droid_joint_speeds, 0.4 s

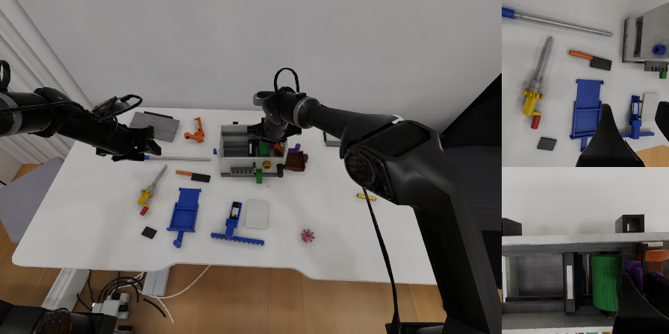R joints 32 142 -111 -15 45 36, 489 -49 118, 34 2 -94, 4 -100 0, 17. L joints 7 101 -57 -40 39 25, 366 256 206, 28 -36 -89, 7 -92 39, 44. Camera 22 -2 684, 54 2 -84, 3 -100 0

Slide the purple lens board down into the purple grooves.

[0.00, -0.01, 0.02, -0.01, -0.03, 0.01, 0.68, -0.03, 0.14, -0.12, 0.10, 0.05, 0.24, 0.68]
